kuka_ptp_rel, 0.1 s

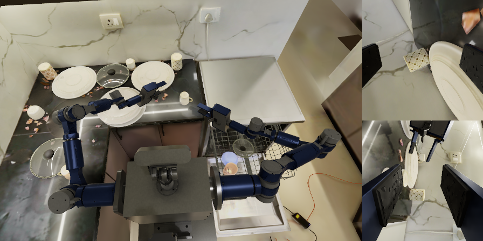R joints -27 24 12 -127 1 13 -16, 461 -178 140, 66 74 -14, 9 10 99, 40. L joints -28 83 65 -74 72 23 -103, 678 46 84, 68 -64 -35, -2 46 -89, 85. Camera -167 -45 1032, 53 -2 -85, -6 -100 -1

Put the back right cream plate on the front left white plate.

R: GRIP(40.3)
L: PTP_REL {A1 1.26, A2 -0.88, A3 -1.16, A4 0.79, A5 2.19, A6 -0.23, A7 -5.36}
L: GRIP(86.0)
